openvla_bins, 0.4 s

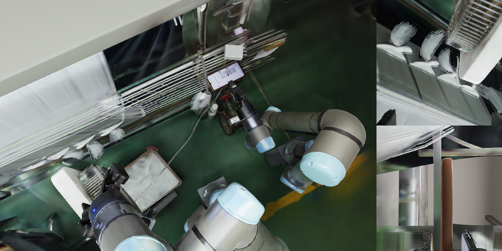R 188 -181 1022, -46 -88 16, 0 -18 -98, 31. L -221 147 553, -55 -14 83, -46 87 -15, 88. Camera 1667, 0 -18 -98

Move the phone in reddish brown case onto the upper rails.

127 125 128 128 128 128 90 128 128 128 128 128 128 255
